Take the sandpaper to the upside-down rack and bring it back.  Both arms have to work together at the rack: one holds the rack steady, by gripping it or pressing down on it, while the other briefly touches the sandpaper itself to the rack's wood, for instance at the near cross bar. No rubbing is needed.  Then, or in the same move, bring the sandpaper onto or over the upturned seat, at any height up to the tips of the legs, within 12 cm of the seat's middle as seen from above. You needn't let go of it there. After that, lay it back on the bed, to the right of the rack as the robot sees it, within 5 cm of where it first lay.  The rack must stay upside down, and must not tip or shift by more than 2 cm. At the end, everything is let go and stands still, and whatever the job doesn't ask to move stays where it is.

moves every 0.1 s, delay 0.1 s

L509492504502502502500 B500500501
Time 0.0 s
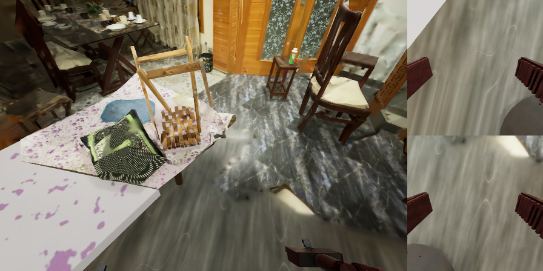C545 R598738310498590544600503499092e605648188 L401742288500590543600501498092e396642169 E500544

L517485506504505504500
L530474510506508506500
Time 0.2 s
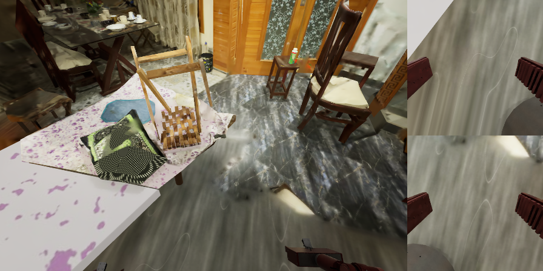C545 R598738310498590544600503499092e605648188 L404738291499588547600504495092e398642168 E500544

L536468513507510508500
L540466514508511508500
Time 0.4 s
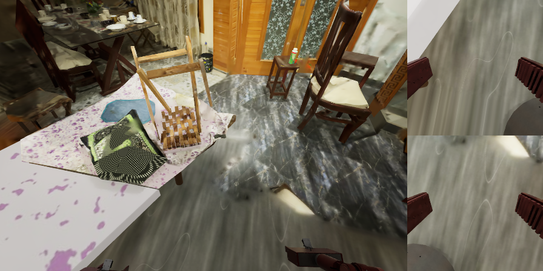C545 R598738310498590544600503499092e605648188 L412731294497586552599510489092e401642167 E500544

L539466514508511508500
L538467513508510508500
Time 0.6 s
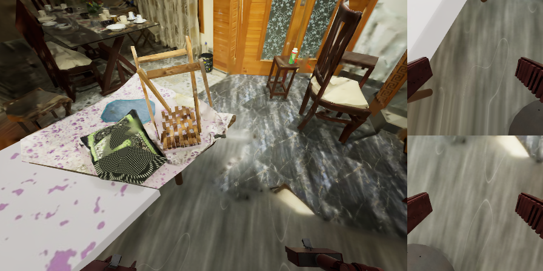C545 R598738310498590544600503499092e605648188 L420723298497582557597516482092e405641166 E500544

L539465514509510508500
L539466514509510508500
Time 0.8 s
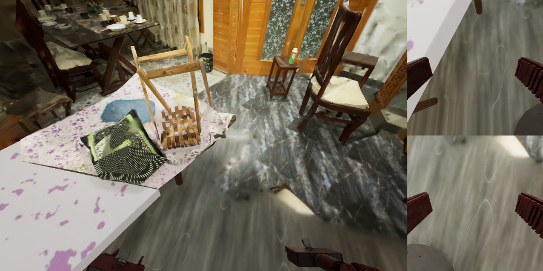C545 R598738310498590544600503499092e605648188 L428715301497578563594524476092e409641166 E500544

L539466515508511508500e502502505
L539466515508511508500e498503509
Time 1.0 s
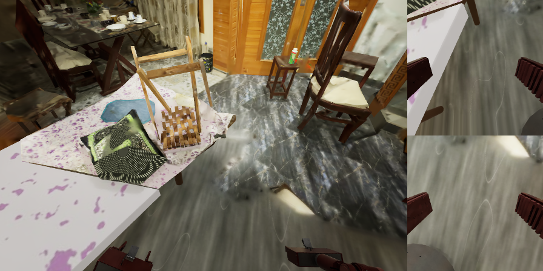C545 R598738310498590544600503499092e605648188 L438708304498574568591530470092e410641166 E500544

L538465515508510508500
L538465515508510508500
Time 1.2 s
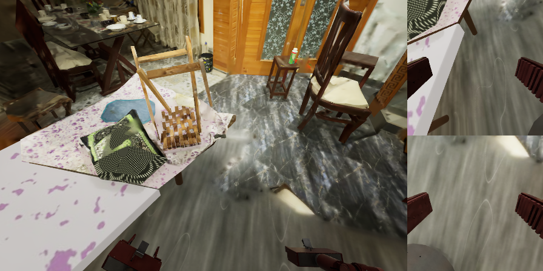C545 R599736314498590544600503499092e606646191 L446698311499569572586538466092e412640172 E500544

L539465516509511508500
L539466516509511508500e497507519
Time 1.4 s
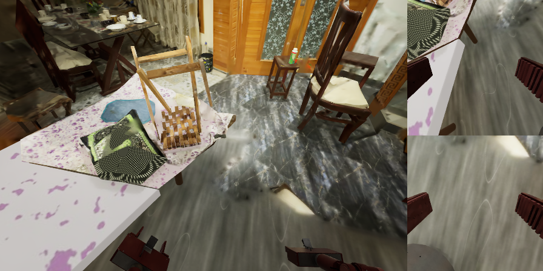C545 R599736314498590544600503499092e606646191 L455690315501564577581545462092e413641175 E500544

L540465515509510508500e496508524
L538465516509510509500
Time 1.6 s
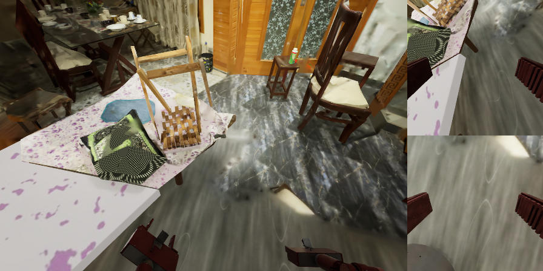C545 R599736314498590544600503499092e606646191 L466680319504558582573554458092e413642180 E500544

L538465516509510509500
L539465516509510508500
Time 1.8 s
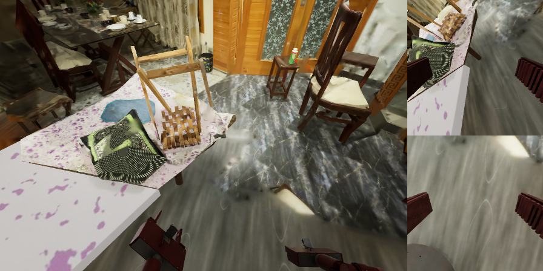C545 R599736314498590544600503499092e606646191 L472674322506554584568559457092e414643184 E500544

L539465516508511508500e502507532
L539465517508511508500e500507537
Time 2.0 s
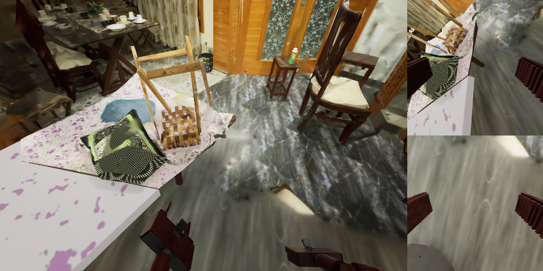C545 R599736314498590544600503499092e606646191 L481667325510549587561566456092e415645190 E500544

L539464517509510508500
L539464517509510508500
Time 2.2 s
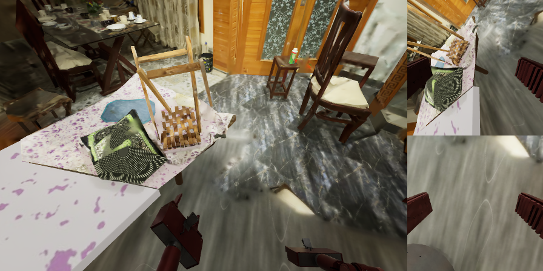C545 R599736314498590544600503499092e606646191 L489659329514544589554572456092e416646197 E500544

L540465516509510508500
L539465516509510508500e504500542
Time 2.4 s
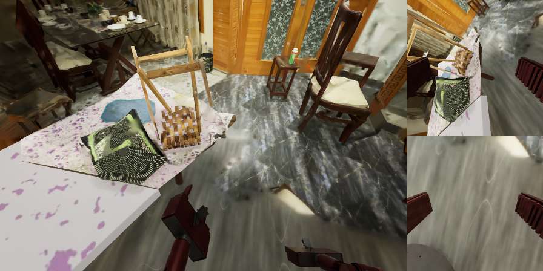C545 R599736314498590544600503499092e606646191 L497651333518539590546578457092e418646205 E500544

L540464516509510508500e502499547
L539464518509510509500
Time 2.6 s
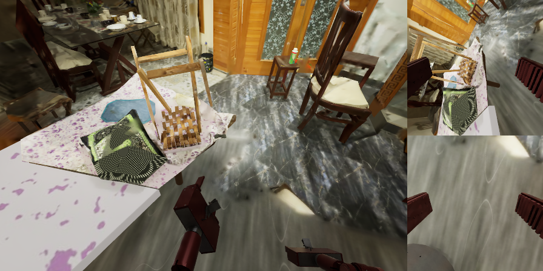C545 R599736314498590544600503499092e606646191 L507643336524534591538583459092e420646213 E500544

L539465517509510508500
L540464516509511507500
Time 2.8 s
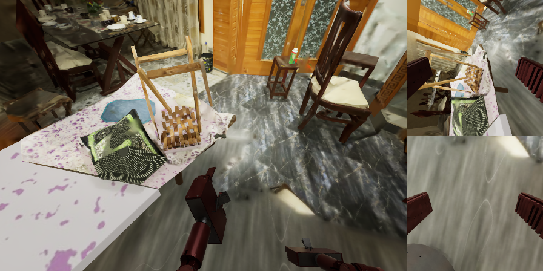C545 R599736314498590544600503499092e606646191 L514636339528530591530588462092e422645222 E500544

L539465517509511508500e505488550
L539464517509510508500e505484554
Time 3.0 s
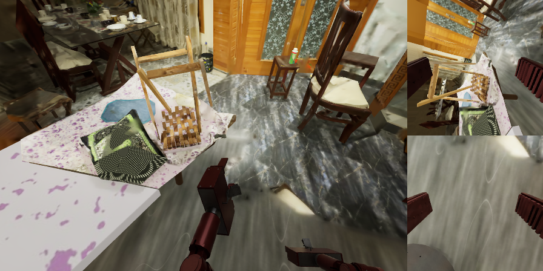C545 R599736314498590544600503499092e606646191 L524628343535525590522591466092e423642231 E500544

L540463517509510508500
L539465518509510508500
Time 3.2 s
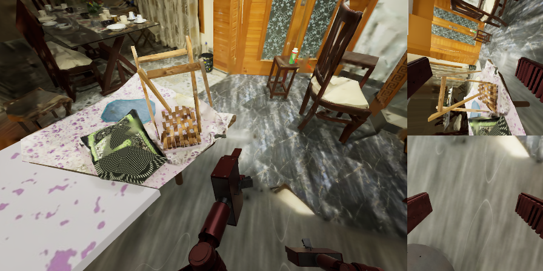C545 R599736314498590544600503499092e606646191 L532620346540522589514595470092e425639241 E500544

L540464517509510508500e509474549
L531471514508508507500e504475545
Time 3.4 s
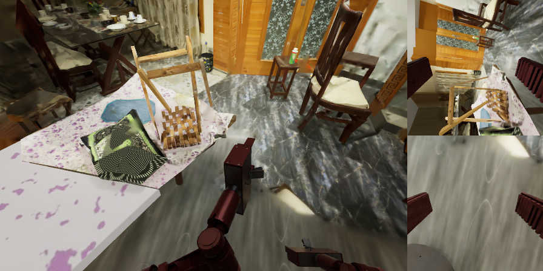C545 R599736314498590544600503499092e606646191 L540613350546519587506597476092e427634251 E500544

L523477512506506506500
L511490507503503503500
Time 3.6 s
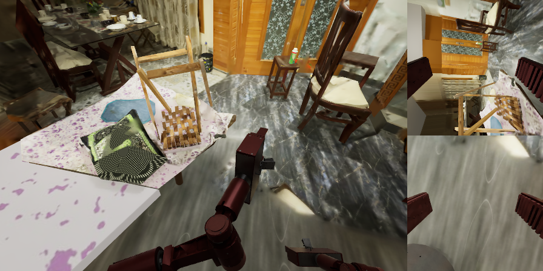C545 R599736314498590544600503499092e606646191 L545608352549517585501598480092e428630258 E500544

L502500502
L499503501
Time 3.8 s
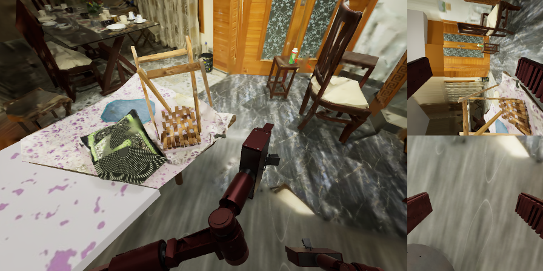C545 R599736314498590544600503499092e606646191 L547605352550516585500598482092e429629260 E500544

L499502501
L499502500
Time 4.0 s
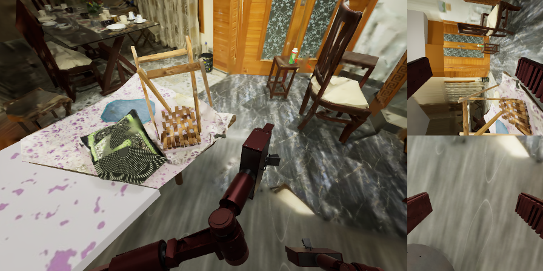C545 R599736314498590544600503499092e606646191 L547605352550516585500598482092e429629260 E500544

L499503501
L499502501
hold
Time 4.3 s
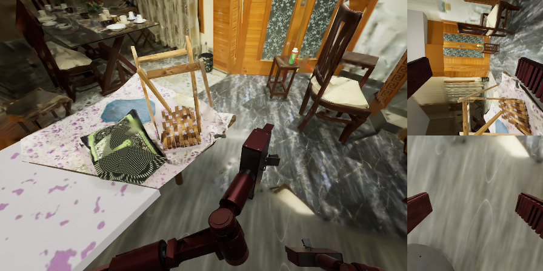C545 R599736314498590544600503499092e606646191 L547606352550516585500598482092e429629260 E500544

hold
hold
R508494503499495499483
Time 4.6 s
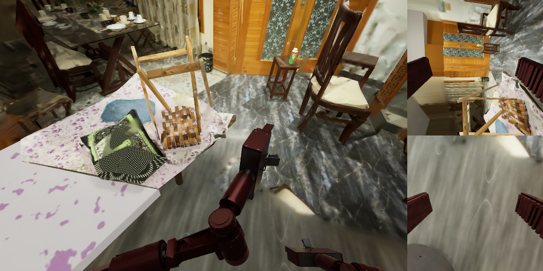C545 R599736314498590544600503499092e607646191 L547606352550516585500598481092e429629259 E500544

R516487506499490499483
R526480510498485499493
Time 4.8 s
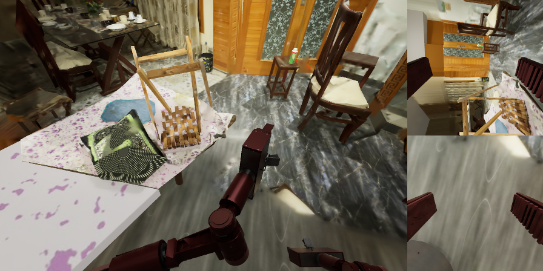C545 R602733314495590543600502506078e612645193 L547606352550516585500598481092e429629259 E500544

R530477511497482498500
R533474513498482498500
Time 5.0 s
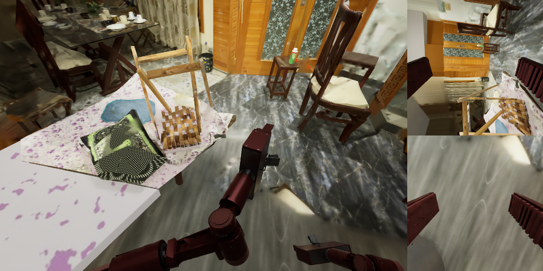C545 R608729317491591540598501519077e620644196 L547606352550516585500598481092e429629259 E500544

R532475512498482498500
R532475513498482498500
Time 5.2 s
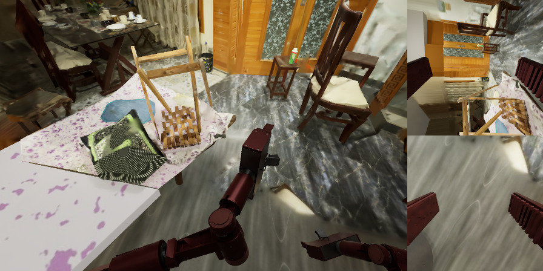C545 R614723319487592537594500533077e628642201 L547606352550516585500598481092e429629259 E500544

R532475512498482498500
R527478510498485498500
